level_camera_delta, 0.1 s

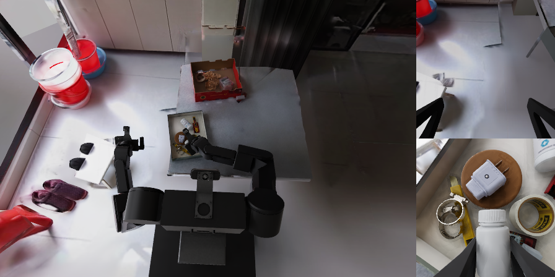R -81 1211 592, -34 86 38, 74 0 67, 34. L -394 1155 609, 0 62 78, 100 3 -2, 99. Camera 1255, 1 88 47, 100 -1 0

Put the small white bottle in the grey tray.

R496507498499500500466 L500500500
